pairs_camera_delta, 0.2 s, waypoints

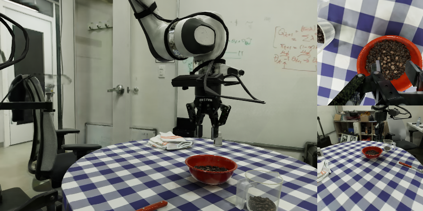R 142 88 645, -1 100 8, -76 -6 65, 43. Camera 294, 1 -100 -8

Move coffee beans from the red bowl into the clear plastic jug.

position x=+17 y=+18 z=+24 rotation rx=+0.4 ry=+0.4 rz=+0.1 grip=-1
